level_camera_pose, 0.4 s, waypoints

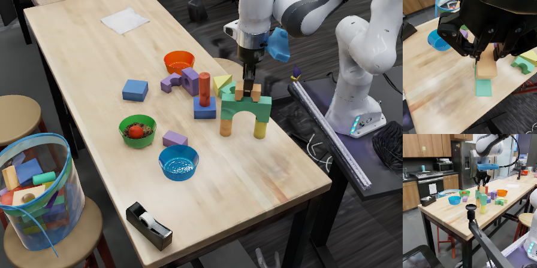R 141 802 1046, 0 100 0, 10 0 100, 32. Camera 986, 0 69 73, 100 0 0
R535701512500600500510500600032

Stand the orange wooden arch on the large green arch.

R534702511500600500510499600063
